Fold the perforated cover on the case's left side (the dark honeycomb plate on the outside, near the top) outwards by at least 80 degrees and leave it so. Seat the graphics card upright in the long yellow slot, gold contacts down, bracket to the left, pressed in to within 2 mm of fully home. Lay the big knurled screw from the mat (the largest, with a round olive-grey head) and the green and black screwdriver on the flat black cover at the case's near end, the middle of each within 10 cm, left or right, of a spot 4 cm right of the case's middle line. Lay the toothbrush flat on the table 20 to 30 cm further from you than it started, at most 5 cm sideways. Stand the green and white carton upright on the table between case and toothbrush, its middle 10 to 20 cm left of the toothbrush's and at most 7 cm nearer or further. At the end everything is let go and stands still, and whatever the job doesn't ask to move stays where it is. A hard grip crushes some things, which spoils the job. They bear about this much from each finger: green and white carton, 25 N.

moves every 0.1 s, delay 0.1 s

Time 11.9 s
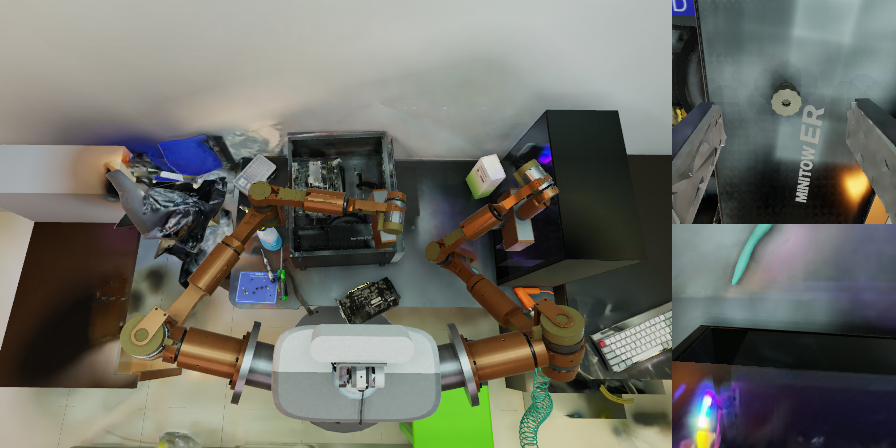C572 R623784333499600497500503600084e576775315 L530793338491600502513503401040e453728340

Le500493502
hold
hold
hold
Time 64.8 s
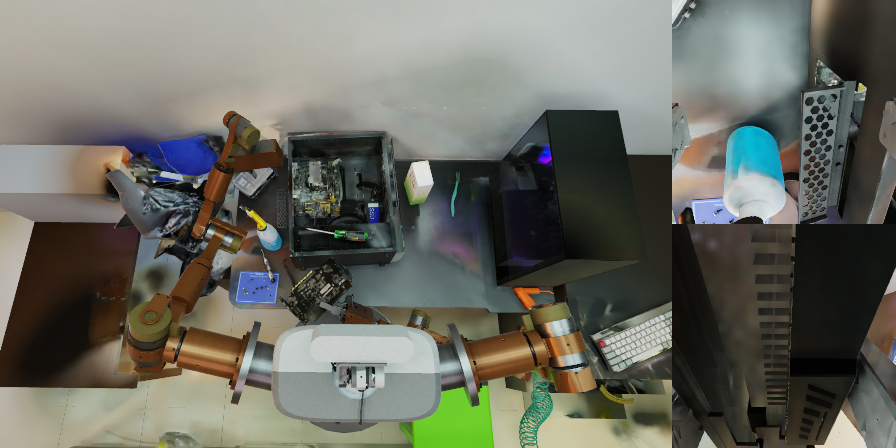C572 R487788284408488537503593537036e637805238 L443790385514599493599486505064e405772332

R492435520515506499490e475507536
R500437521515509500490e476505531
R503446516510508502490e480503523
R505460512507506502490e485502516
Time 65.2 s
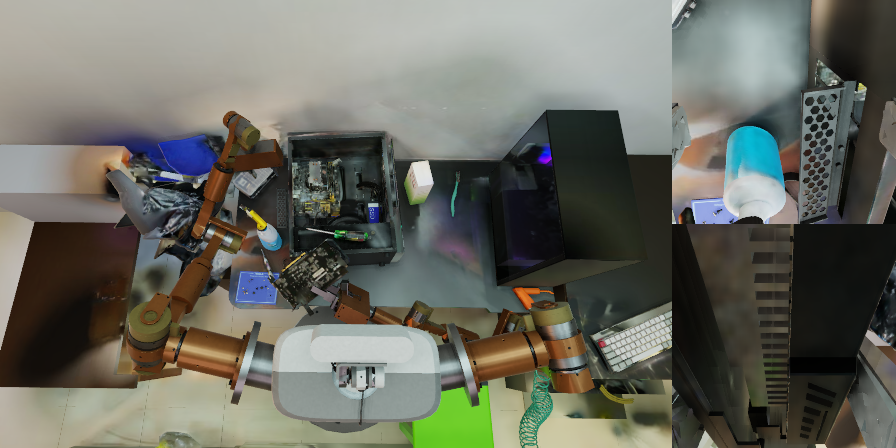C572 R484761292412481543508583555036e627808251 L443790385514599493599486505064e405772332

R504476507503504502490e492501509
R501491502e497500504
hold
hold
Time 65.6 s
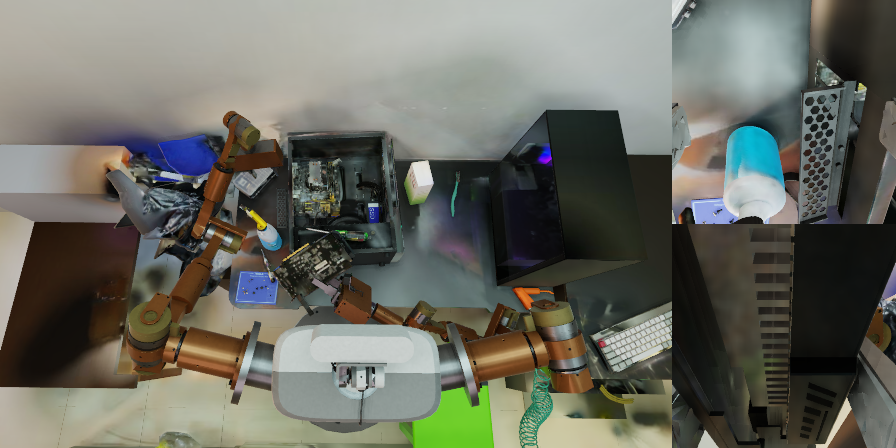C572 R485753295414477546510581558036e623808255 L443790385514599493599486505064e405772332

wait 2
R501501505499500500490e500500502
R501504521495503500490e497500506
R503509540488506500490e491500510
R506513557483509500490e487500514
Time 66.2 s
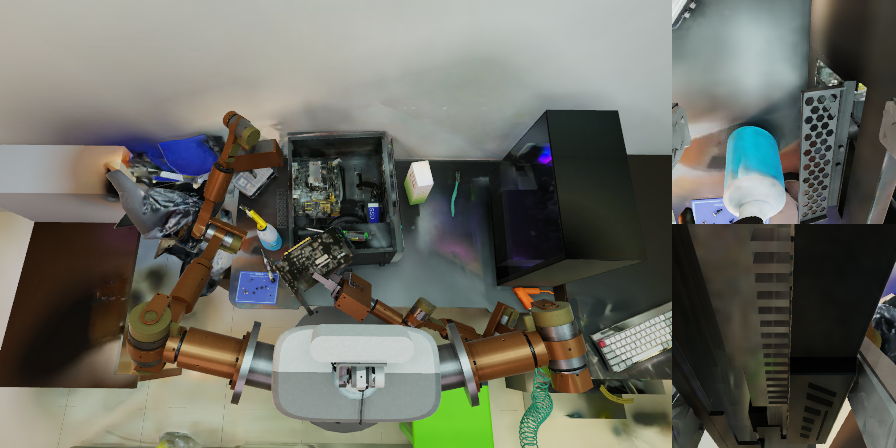C572 R486754301416480550511585552036e621808257 L443790385514599493599486505064e405772332

R510515569478511501490e483499517
R514517576474512503490e480498521
R519519577470513504490e478497523
R523520574467514506490e475495525
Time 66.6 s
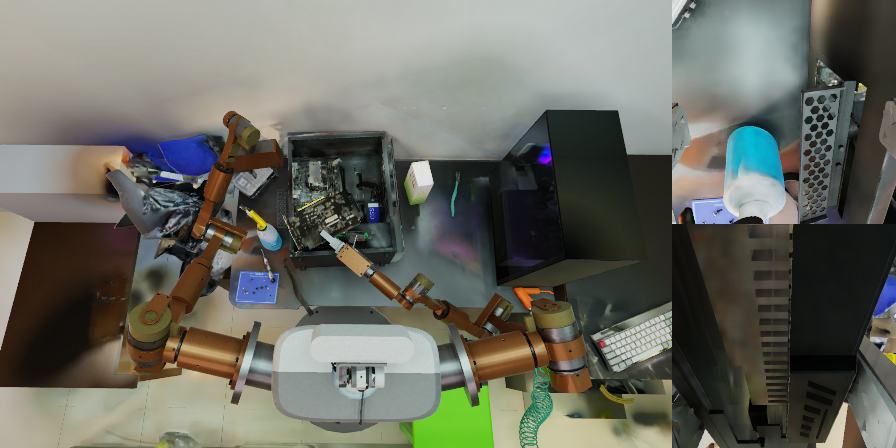C572 R492762331427500568514598516036e614808265 L443790385514599493599486505064e405772332

R525520568465514508490e475494526
R525519558465513510490e474492527
R523517546464512511490e475491526
R521514534465510512490e475489525
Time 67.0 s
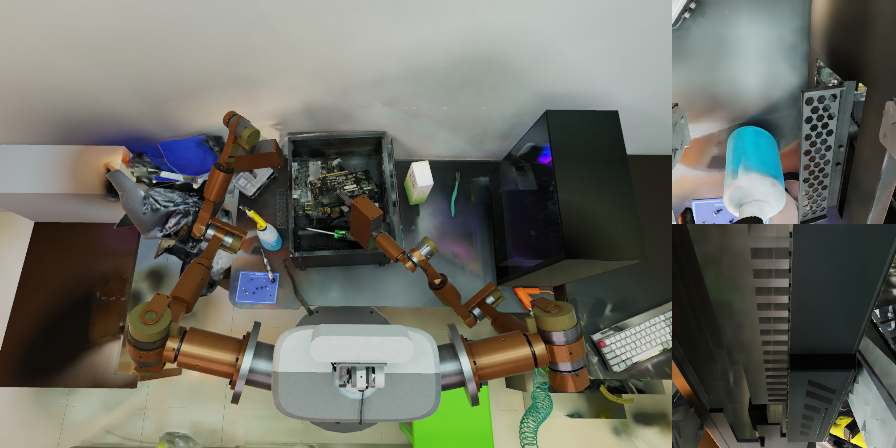C572 R504771359440530574498592461036e604805276 L443790385514599493599486505064e405772332

R518510522467509512490e477489523
R514507512468507511490e478488522
R509503505472505510490e480488520
R506500500476503509490e484490516
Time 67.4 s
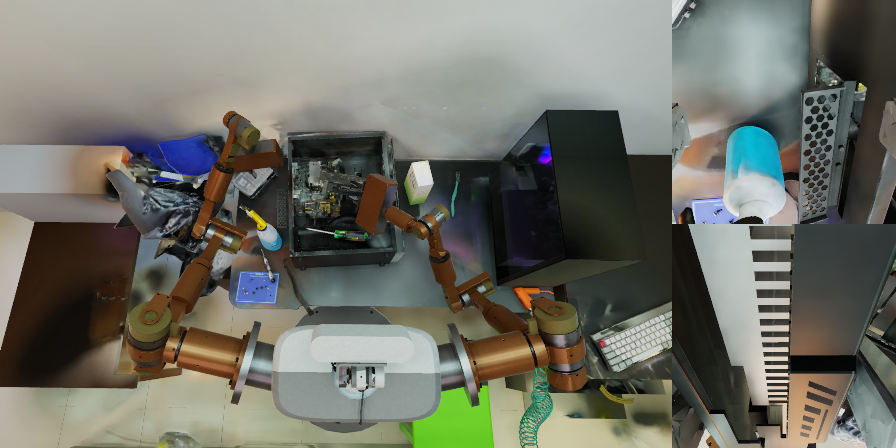C572 R511775367442552563478564427036e595801285 L443790385514599493599486505064e405772332

R505498497481502508490e487491513
R503497496486501506490e491494509
R501498497492500503490e494496506
Re497498502
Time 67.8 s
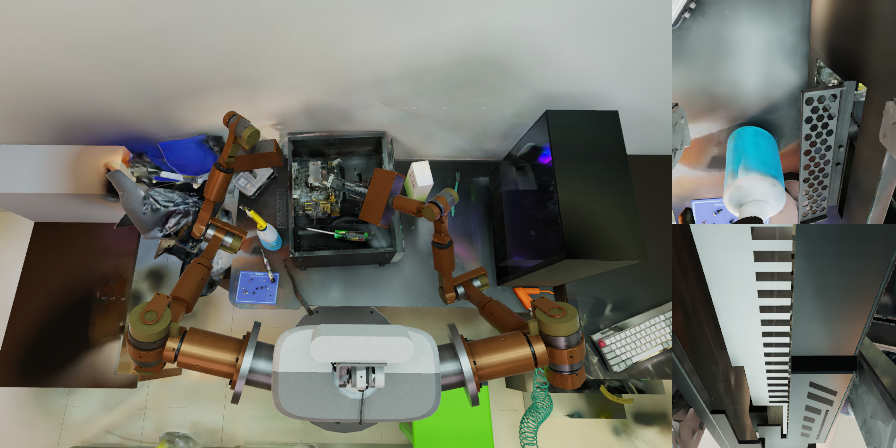C572 R514775366438562548469537412036e590797290 L443790385514599493599486505064e405772332

hold
hold
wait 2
R498502500499499499490e499499502
R491507502498497498490e498496507
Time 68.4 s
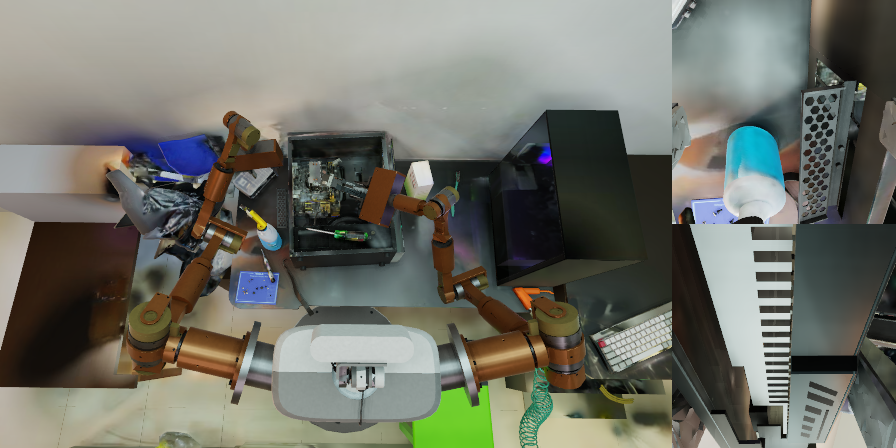C572 R513775366437562546469534411036e589796291 L443790385514599493599486505064e405772332

R484512505496495497490e496493514
R478518506493494495490e494489520
R474523506492492493490e492485524
R473526507491491492490e491482527
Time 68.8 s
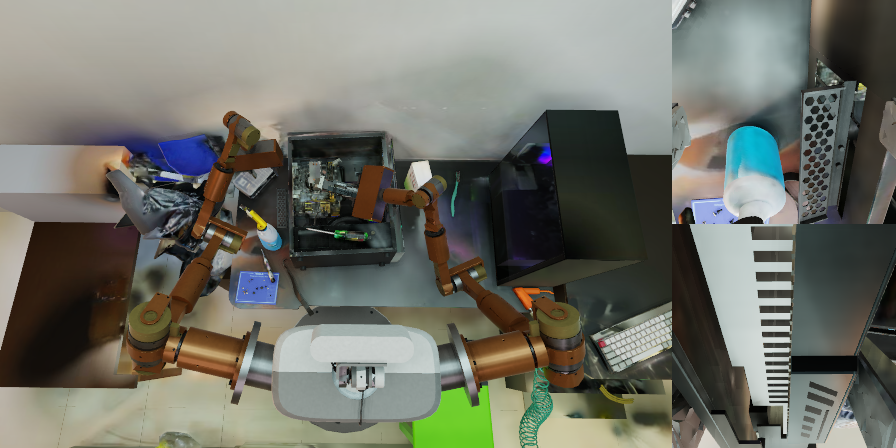C572 R507780368437568538476529408036e587794296 L443790385514599493599486505064e405772332

R474528507490491491490e490479529
R477528507490491490490e489477529
R482526507490492490490e489476528
R487524506491494490490e490476527
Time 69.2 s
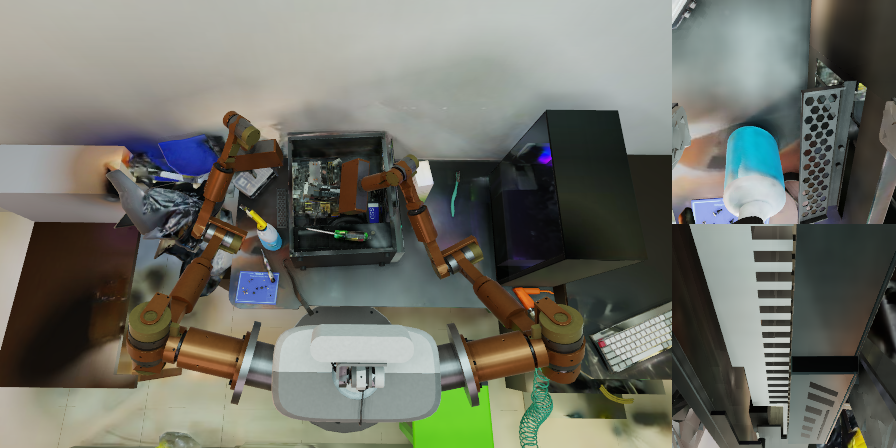C572 R495794371445582516494515401036e582784310 L443790385514599493599486505064e405772332

R491522506491495490490e491476524
R495518506492496491490e491477521
R498513505494497493490e493481516
R499509504495498495490e495486512
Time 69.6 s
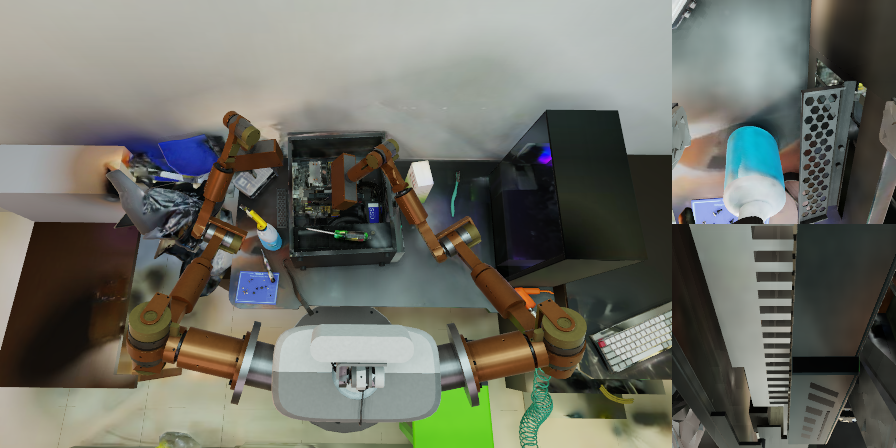C572 R492802373456590502502503400036e579775319 L443790385514599493599486505064e405772332

R500505502497499497490e497491507
Re499497502
hold
hold
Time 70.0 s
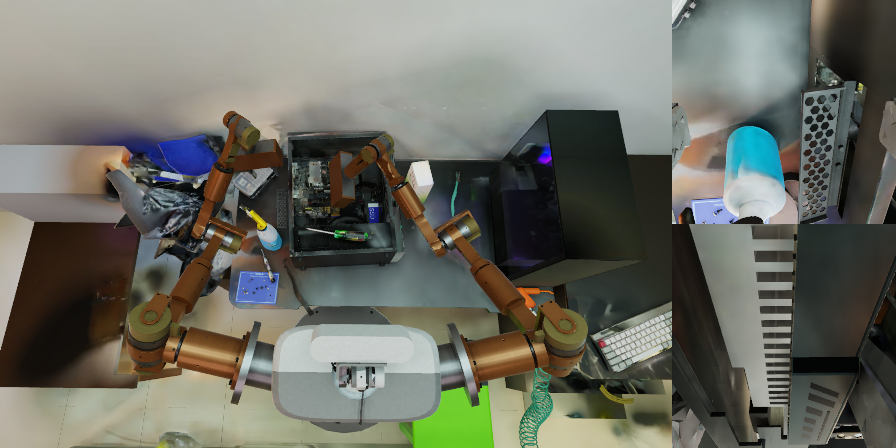C572 R492804374459591498504499400036e578771322 L443790385514599493599486505064e407772332

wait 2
L525503502503499497500e512504496
L571506503508498491500e535510489
L580505500508499490500e540510487
L541502498504500495500e520505493
L508500499
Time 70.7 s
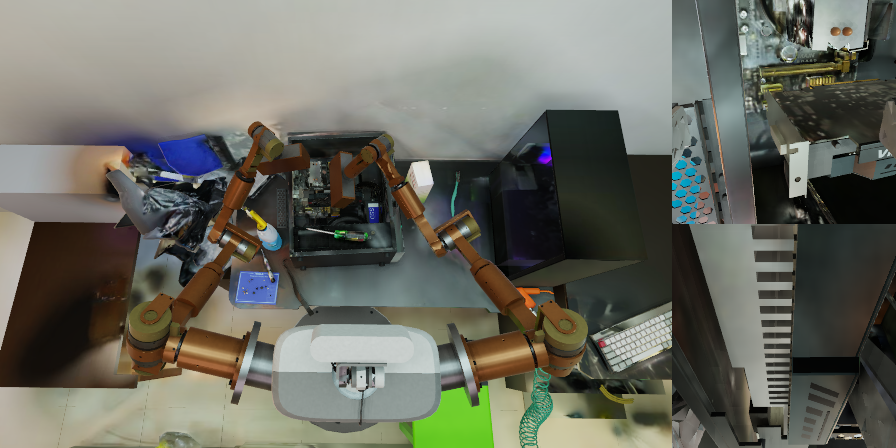C572 R492804374459591498504499400036e578771322 L467792385524597502597476505064e417775328

hold
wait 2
R496504501
R493507502
R495504501
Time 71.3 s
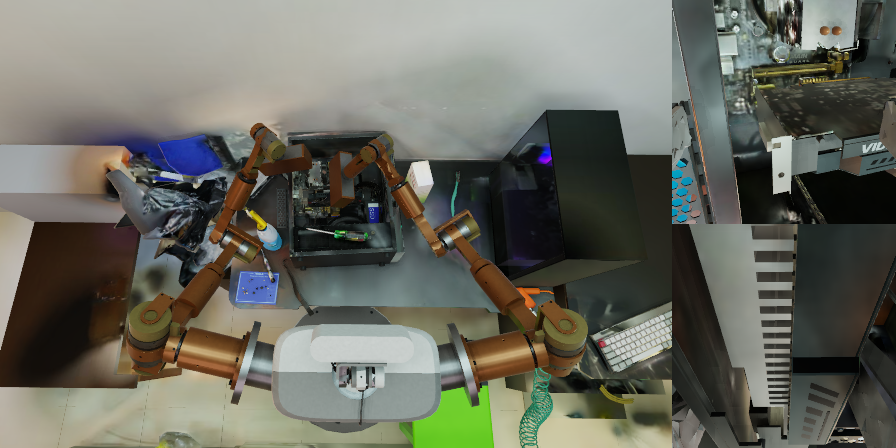C572 R492805375459591498504499400036e577771322 L468792385525597502597475505064e417775328

R495504500500500499490
R493505501
R494505501
R495504501
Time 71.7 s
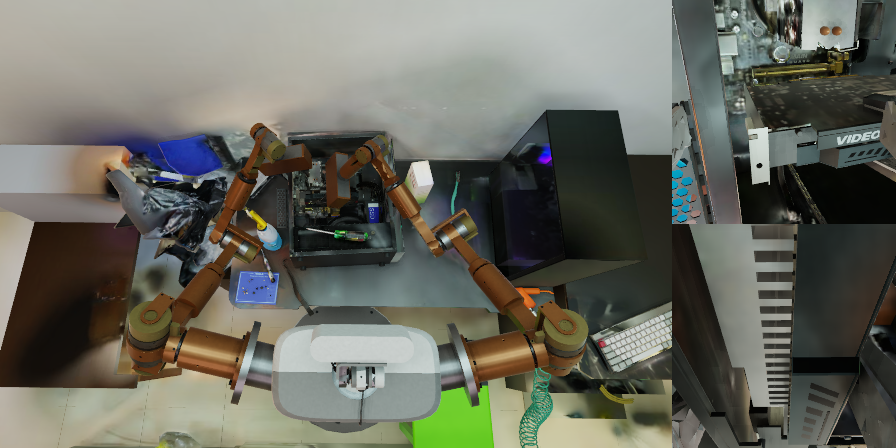C572 R489807375460591498504499400036e575770322 L468792385525597502597475505064e417775328

R495503501500500499490e499494505
R494503501e499494505
R495503500
R496502500
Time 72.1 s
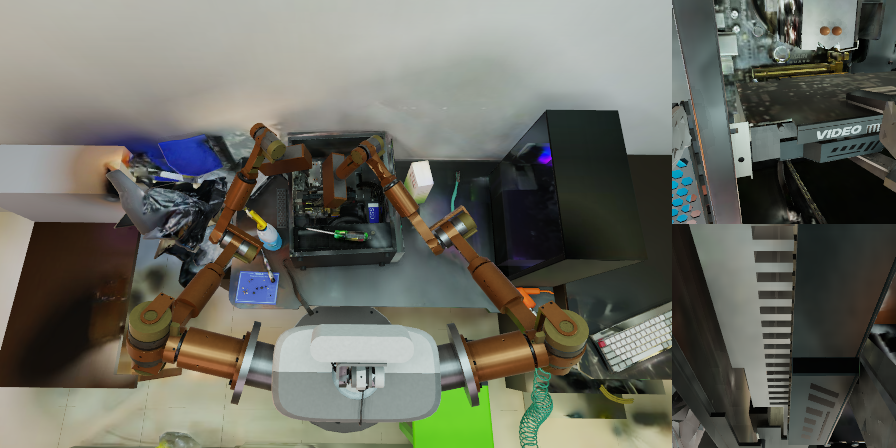C572 R486809375460592498504499400036e575768323 L468792385525597502597475505064e417775328

R495501500
R496501500
R496501500
R497501500
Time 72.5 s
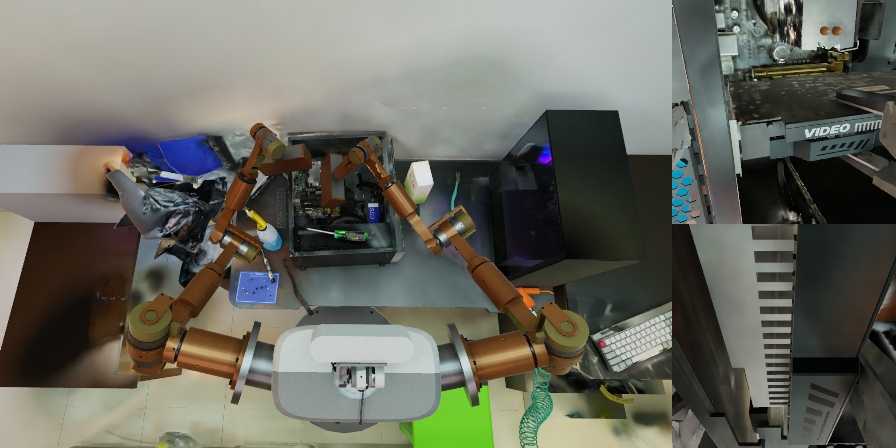C572 R485809375460592498504499400036e573768323 L468792385525597502597475505064e417775328

R497501500
R498501500
R498501500
R498500500
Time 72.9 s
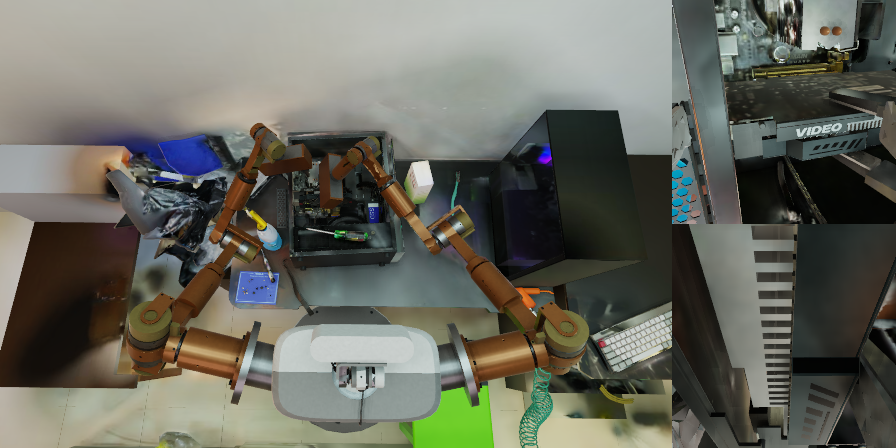C572 R484810375460592498504499400036e572767323 L468792385525597502597475505064e417775328

R498500500
R497501500
R498501500e501496504
R498500500e501496504
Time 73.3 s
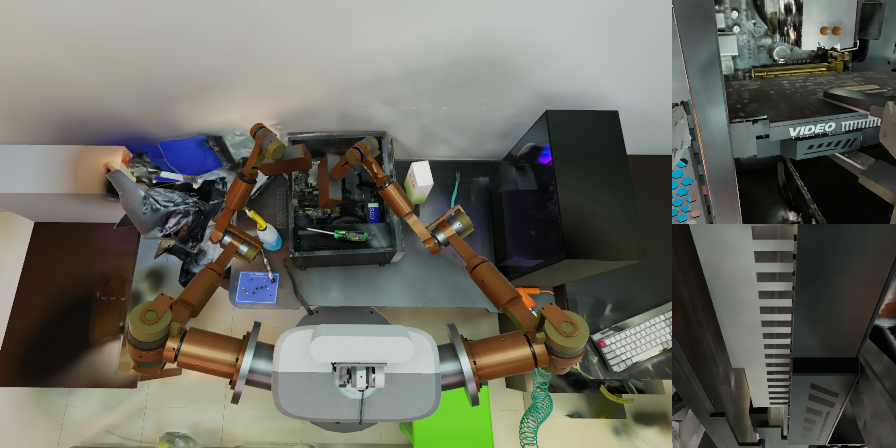C572 R482810375460592498504499400036e572767323 L468792385525597502597475505064e417775328

R498501501
R498501501
R498500500
R497500500
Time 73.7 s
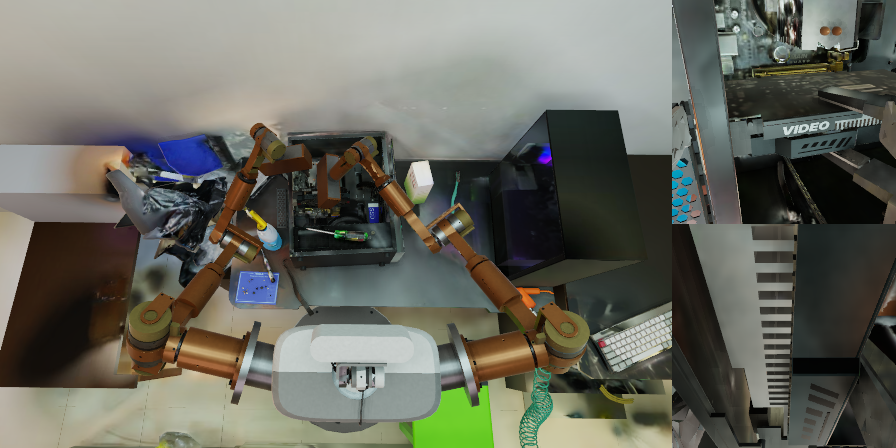C572 R482810376460592498504499400036e572766324 L468792385525597502597475505064e417775328

R498501500
hold
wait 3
R500501500500500499490
R499503500
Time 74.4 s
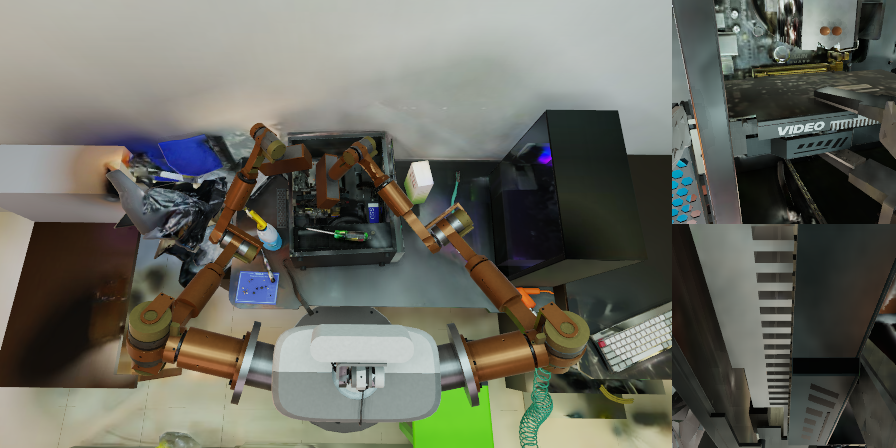C572 R481811376461592498504499400036e571765324 L468792385525597502597475505064e417775328

R499503500500499499490
R500503500
R499502500
hold
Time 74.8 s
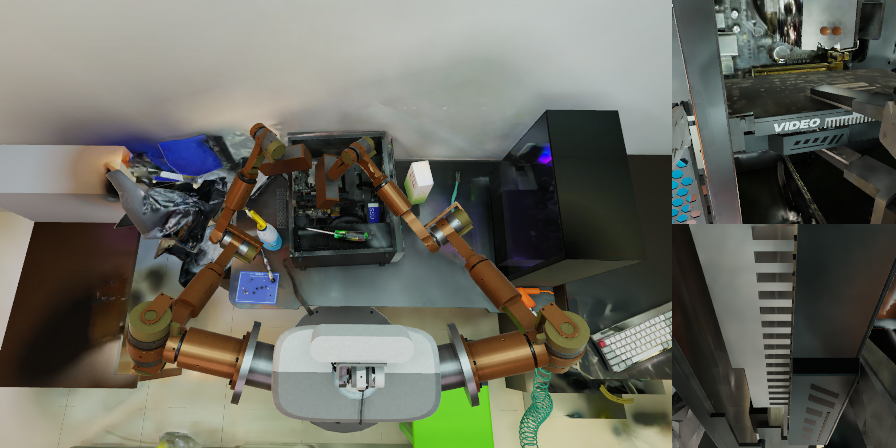C572 R481812376462592497505499400036e571765324 L468792385525597502597475505064e417775328

R500501501
R500501502
R500501502
R500501502
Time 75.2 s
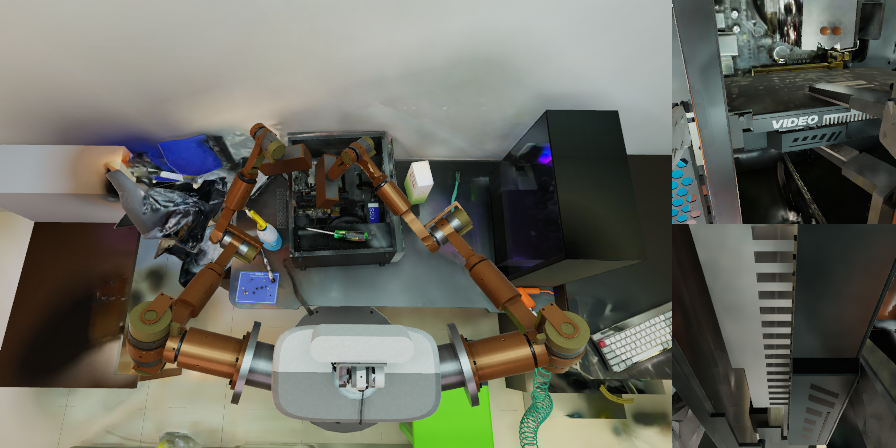C572 R481812376462592497505499400036e571765324 L468792385525597502597475505064e417775328

R500501502
R500500502
R500500503
R500501501
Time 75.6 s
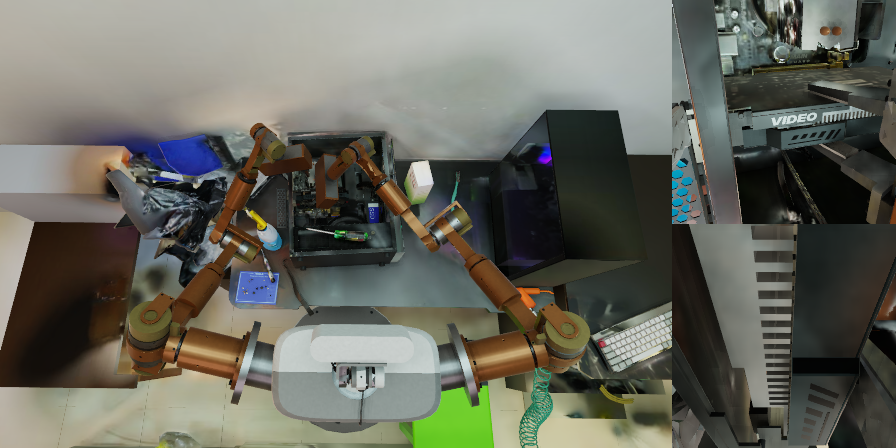C572 R481813376462592497505498400036e570764324 L468792385525597502597475505064e417775328

R501501499
R501501499500500501490
hold
hold
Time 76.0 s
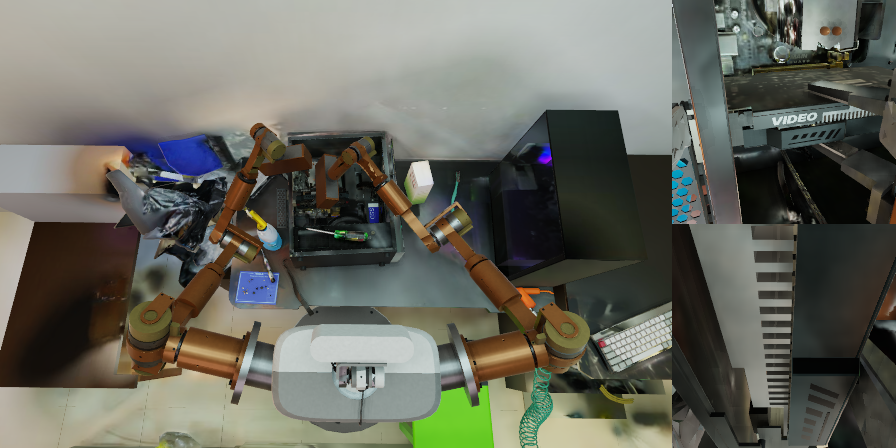C572 R481813376461592497505499400036e571765324 L468792385525597502597475505064e417775328

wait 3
R500501500
R501502500500500501490
R501502500
R501503499
R500502499500500501490
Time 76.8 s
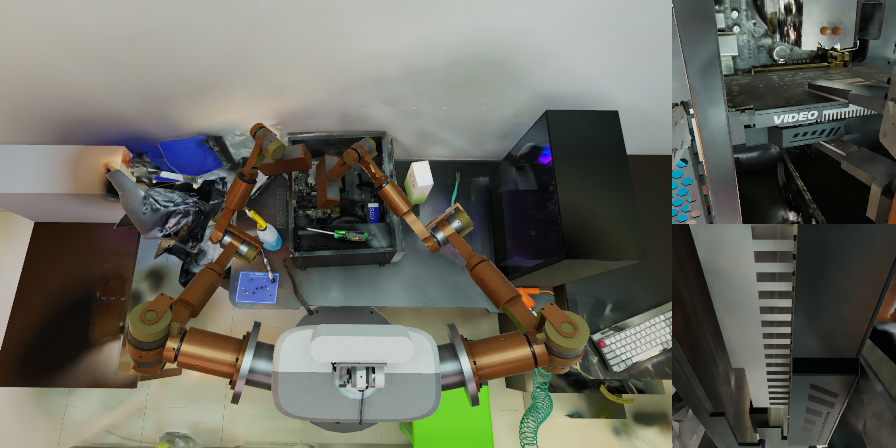C572 R481814376460592497505499400036e571766324 L468792385525597502597475505064e417775328

R500502500
R501502500
R501502500
R500503499
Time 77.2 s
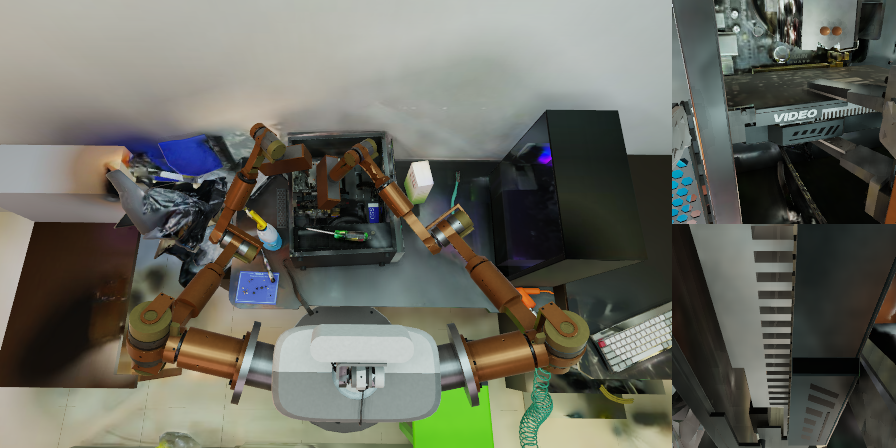C572 R481814376459591497505499400036e572767323 L468792385525597502597475505064e417775328

R500502500
R501503500
R501503500500500501490
R500502500
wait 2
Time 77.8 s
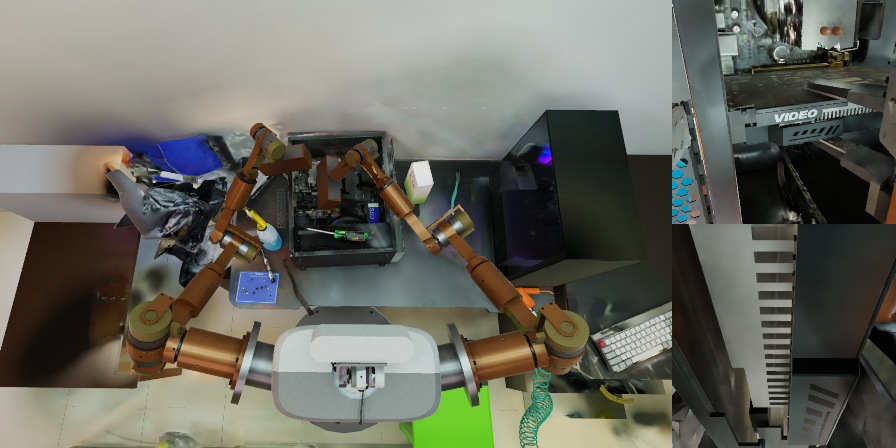C572 R481814376458591497505499400036e572767323 L468792385525597502597475505064e417775328

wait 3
R500500500
R499498500
R499499500500500499519
R500500500500500499519
R500501500500500500512
hold
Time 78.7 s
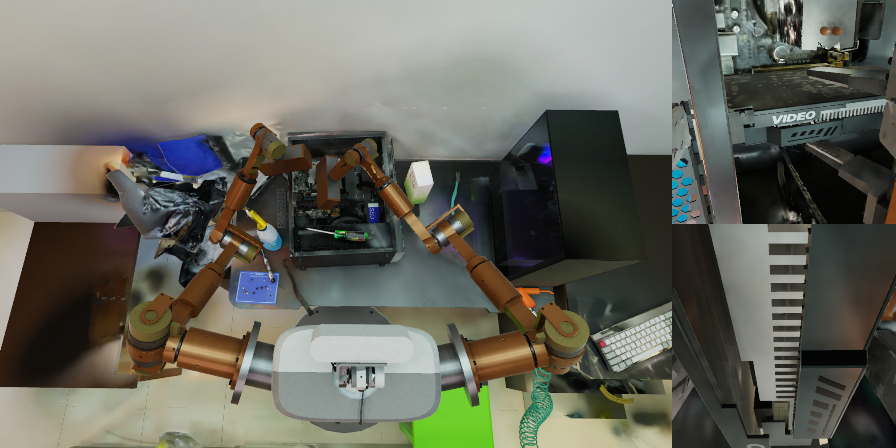C572 R481814376459591497505499400055e572767323 L468792385525597502597475505064e417775328

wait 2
R503495500
R505490500
R505489501
R505489501
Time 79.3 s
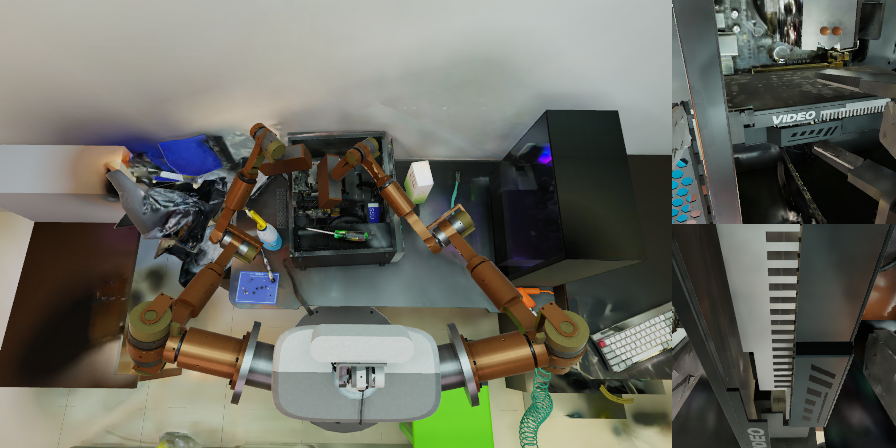C572 R482812376459591497505499400055e573767324 L468792385525597502597475505064e417775328

R505489501
R505489500
R505489500
R506489501
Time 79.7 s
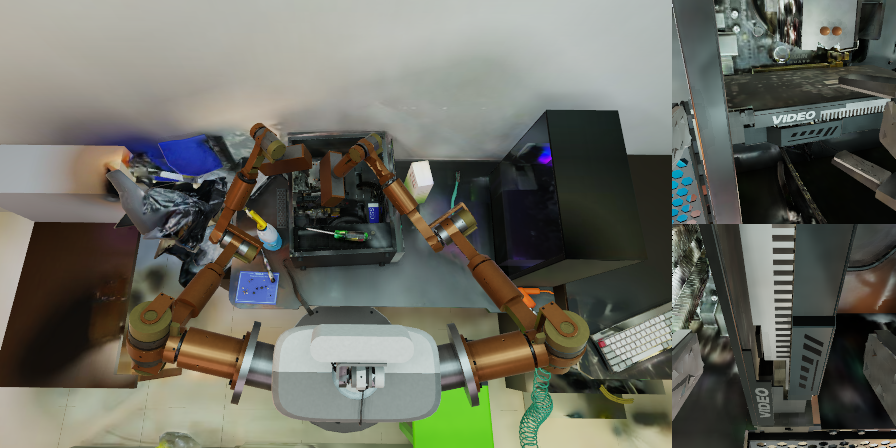C572 R484807376459591497505499400055e574766325 L468792385525597502597475505064e417775328

R506489501
R505489501
R504488501
R505488500
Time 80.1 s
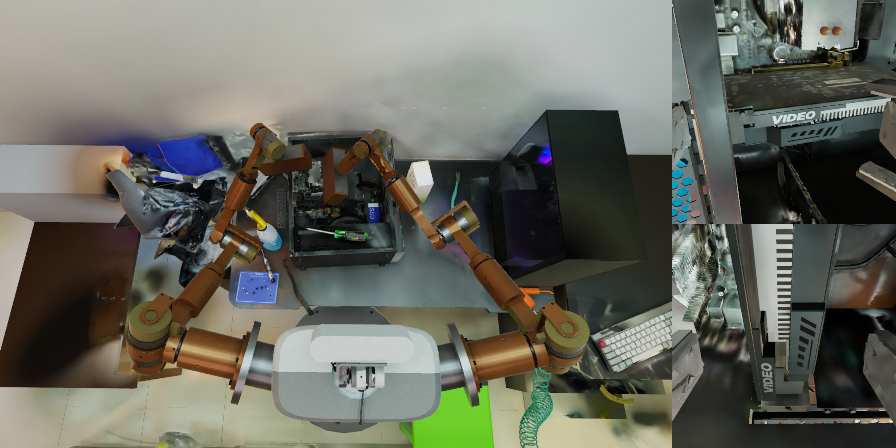C572 R487802377459591497505499400055e576766326 L468792385525597502597475505064e417775328

R503494500
hold
hold
hold
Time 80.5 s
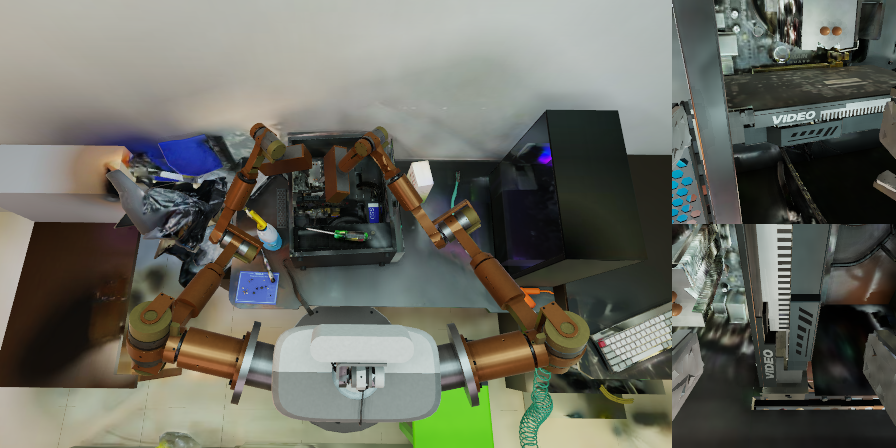C572 R488800377459591497505499400055e576765327 L468792385525597502597475505064e417775328

hold
hold
hold
hold
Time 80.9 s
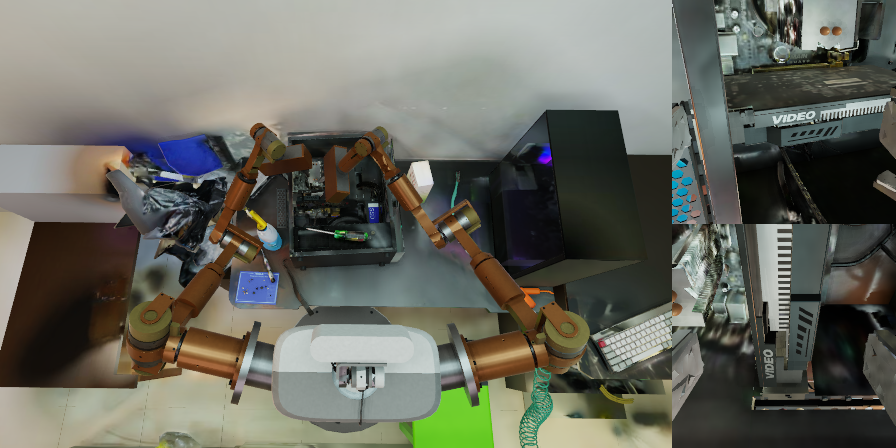C572 R488800377459591497505499400055e576765327 L468792385525597502597475505064e417775328

hold
hold
hold
hold
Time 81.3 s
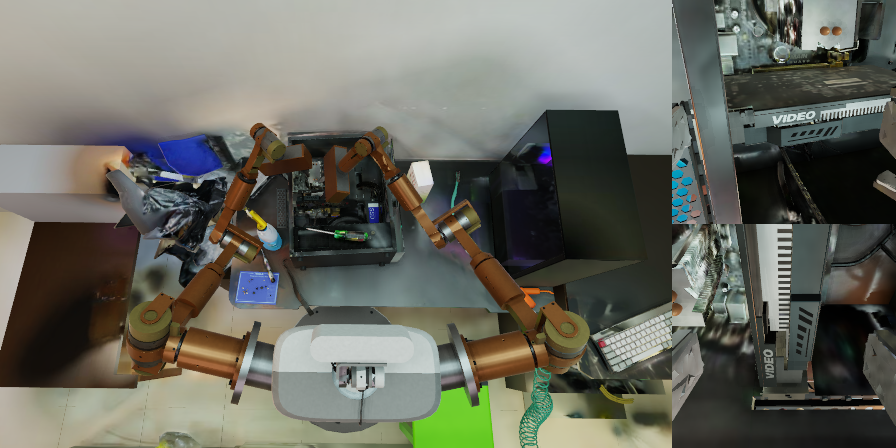C572 R488800377459591497505499400055e576765327 L468792385525597502597475505064e417775328

hold
hold
hold
hold
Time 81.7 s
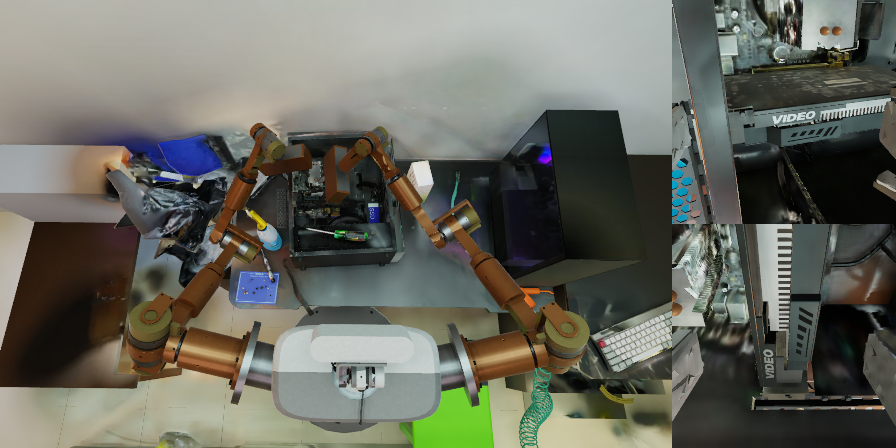C572 R488800377459591497505499400055e576765327 L468792385525597502597475505064e417775328

done
